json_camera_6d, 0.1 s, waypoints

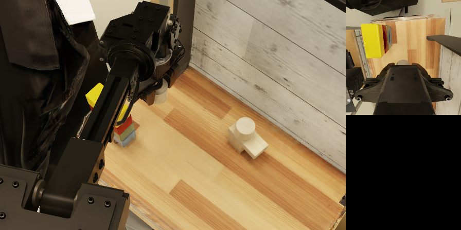R -22 -38 708, -2 40 92, 68 -66 30, 28. Camera 770, 0 -40 -91
{"arm": {"position": [-0.022, -0.038, 0.708], "rotation": [-0.731, -0.630, 0.261, 0.682, -0.665, 0.304], "gripper": 0.028}}

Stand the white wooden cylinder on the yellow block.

{"arm": {"position": [-0.075, -0.042, 0.685], "rotation": [-0.742, -0.618, 0.259, 0.670, -0.679, 0.300], "gripper": 0.017}}
